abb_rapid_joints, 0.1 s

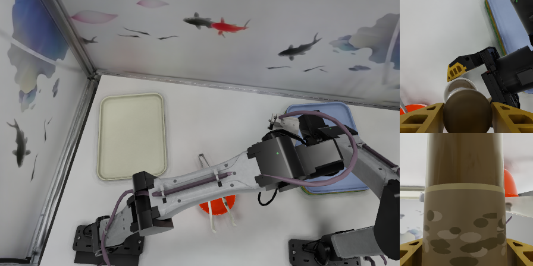R joints 14 92 52 -52 -57 88, 211 -111 112, -22 82 -53, -96 -26 -1, 57. L joints -73 125 140 -86 -26 -60, 208 -113 245, 51 -14 -85, -16 -98 7, 36. Camera -24 60 874, 40 1 -91, 6 -100 2
T_ROB_R: MoveAbsJ [14.1,92.1,52.3,-51.7,-57.4,88.0], vmax, fine, tool0;
T_ROB_R: g_MoveTo 56.6;
T_ROB_L: MoveAbsJ [-72.9,125.2,140.2,-86.3,-26.0,-60.4], vmax, fine, tool0;
T_ROB_L: g_MoveTo 35.9;

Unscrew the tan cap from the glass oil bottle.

T_ROB_R: MoveAbsJ [13.8,91.9,51.4,-50.8,-57.6,88.5], vmax, fine, tool0;
T_ROB_R: g_MoveTo 16.2;
T_ROB_L: MoveAbsJ [-72.8,122.8,139.6,-86.2,-27.5,-60.3], vmax, fine, tool0;
T_ROB_L: g_MoveTo 0.0;
